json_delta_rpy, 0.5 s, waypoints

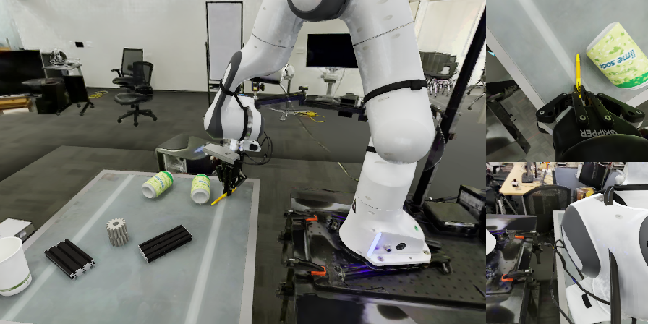R 426 -216 14, 14 20 -97, 83 -55 0, 14. Camera 287 593 573, 9 -88 -47, -99 -11 1

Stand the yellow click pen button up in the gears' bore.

{"arm": {"position": {"x": 45.7, "y": 80.4, "z": 84.6}, "rotation": {"roll": -21.9, "pitch": 3.0, "yaw": 11.3}, "grip": 0.00}}
